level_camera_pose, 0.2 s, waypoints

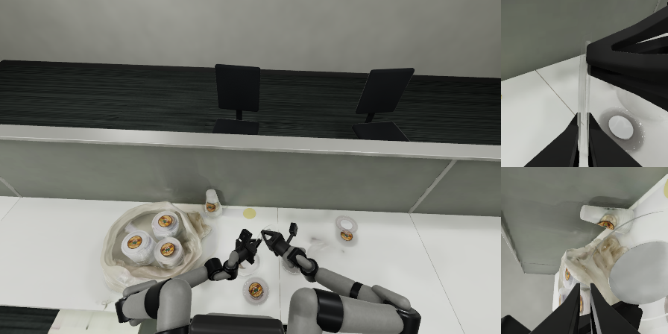R 70 941 517, -64 23 73, 34 94 0, 8. L 51 992 505, 71 27 66, 70 -17 -69, 5. Camera 1197, 1 72 69, 100 -2 0
R518735379436523573534594500008 L513748376571527566570483431005

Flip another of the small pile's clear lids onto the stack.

R519735377436523573534594500015 L513748376571527565570483431001
